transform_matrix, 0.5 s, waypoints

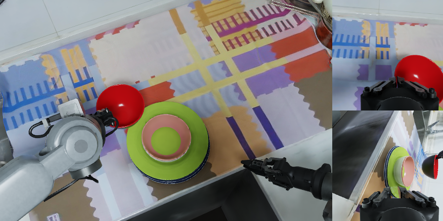R 308 -276 109, 65 54 -53, 41 34 85, 20. L 559 15 150, 57 -18 -80, -6 -98 18, 5. Camera 132 12 1004, 39 -16 -90, -39 -92 0
right matrix: -0.638 0.412 0.651 0.308 0.770 0.341 0.539 -0.276 0.000 0.845 -0.535 0.109; gripper: 0.020
left matrix: 0.818 -0.063 0.572 0.559 0.052 -0.982 -0.183 0.015 0.573 0.179 -0.800 0.150; gripper: 0.005

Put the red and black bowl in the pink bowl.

right matrix: -0.638 0.412 0.651 0.309 0.770 0.341 0.539 -0.276 0.000 0.845 -0.535 0.109
left matrix: 0.822 -0.167 0.545 0.482 -0.032 -0.968 -0.248 -0.062 0.569 0.186 -0.801 0.128; gripper: 0.000
